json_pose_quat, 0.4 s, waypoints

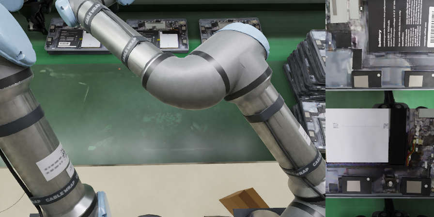R 742 171 38, 0 -1 -100, 100 -1 0, 0. L 742 449 42, 0 0 -100, -100 0 0, 0. Camera 80 -4 747, 41 -2 -91, -2 -100 1
{"right": {"position": [0.742, 0.171, 0.038], "rotation": [0.003, 0.709, 0.705, -0.004], "gripper": 0.000}, "left": {"position": [0.742, 0.449, 0.042], "rotation": [0.002, -0.707, 0.707, 0.001], "gripper": 0.000}}

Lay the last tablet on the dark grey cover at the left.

{"right": {"position": [0.742, 0.175, 0.034], "rotation": [0.001, 0.713, 0.701, -0.003]}, "left": {"position": [0.743, 0.446, 0.034], "rotation": [-0.001, -0.707, 0.708, -0.001]}}
